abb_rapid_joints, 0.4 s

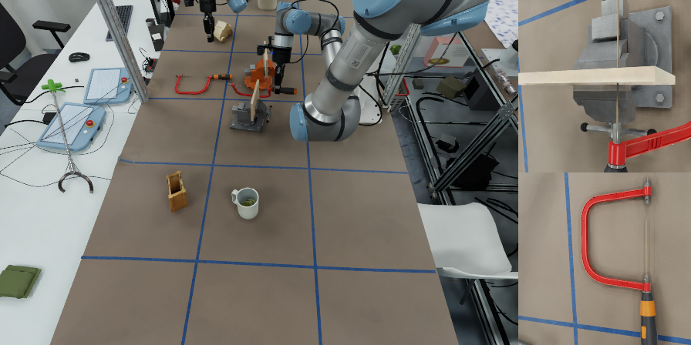R joints 58 -47 71 -60 143 61, 661 -190 208, -2 42 -91, -2 -91 -41, 38. L joints -20 -142 -102 -47 -92 -65, 343 112 166, 7 44 -90, -12 -89 -44, 25. Camera 378 1110 998, 3 -57 -82, -100 -4 0
T_ROB_R: MoveAbsJ [58.2,-47.1,70.9,-59.8,142.8,61.5], vmax, fine, tool0;
T_ROB_R: g_MoveTo 37.9;
T_ROB_L: MoveAbsJ [-20.5,-142.3,-101.6,-46.7,-92.0,-64.8], vmax, fine, tool0;
T_ROB_L: g_MoveTo 24.9;

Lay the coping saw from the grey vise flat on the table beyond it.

T_ROB_R: g_MoveTo 38.2;
T_ROB_L: MoveAbsJ [-22.3,-146.3,-106.4,-42.9,-95.9,-63.5], vmax, fine, tool0;
T_ROB_L: g_MoveTo 0.0;
